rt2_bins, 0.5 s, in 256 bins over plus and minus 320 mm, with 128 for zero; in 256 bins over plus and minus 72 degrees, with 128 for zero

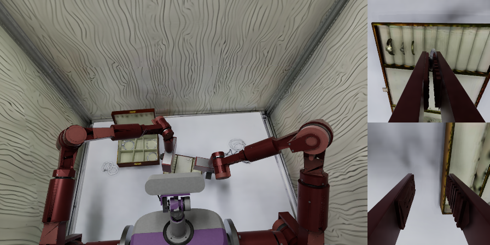R 337 -156 67, 5 5 -100, 24 97 6, 31. L 391 40 62, -14 3 -99, 97 -21 -15, 3. Camera 52 -20 1142, 48 -2 -87, -6 -100 -1

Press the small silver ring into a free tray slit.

0 128 128 128 128 128 128 171 128 128 126 128 127 128 255
